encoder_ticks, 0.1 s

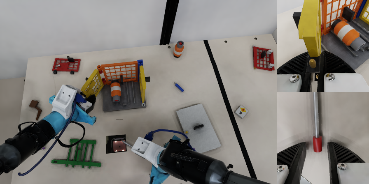R joints 50 88 -42 0 46 -1, 158 -98 15, 3 4 -100, 79 -61 0, 34. L joints -14 100 -41 48 -25 -33, 406 116 61, 67 -48 -57, -58 -82 1, 8. Camera 119 -21 686, 41 -5 -91, -13 -99 0
2614,3045,1573,2047,2568,2033,34,1890,3189,1582,2595,1761,1676,8

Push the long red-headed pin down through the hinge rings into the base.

2614,3046,1573,2047,2568,2033,28,1890,3189,1582,2595,1761,1676,0
